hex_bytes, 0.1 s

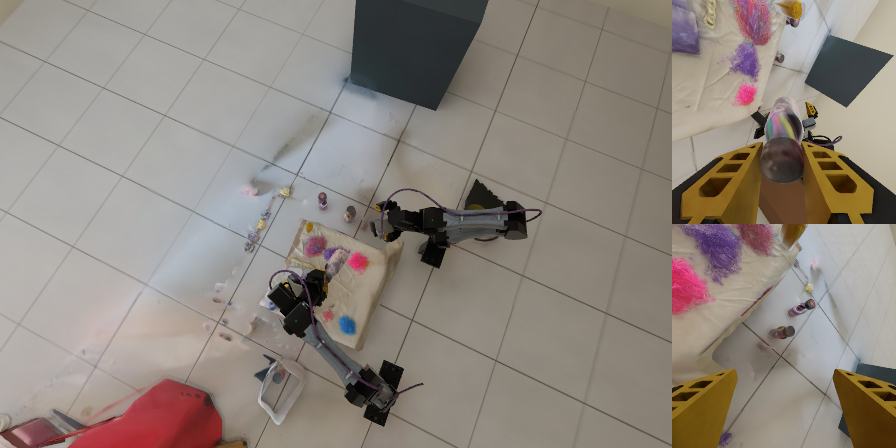R 177 1170 321, -58 77 27, -23 -48 85, 92. L -34 1061 98, 44 59 68, -11 -72 69, 32. Camera 1285, 1 97 25, 100 -1 0

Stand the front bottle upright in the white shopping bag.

7E681B82082680180F00181D7C87AF8138377FCFFF
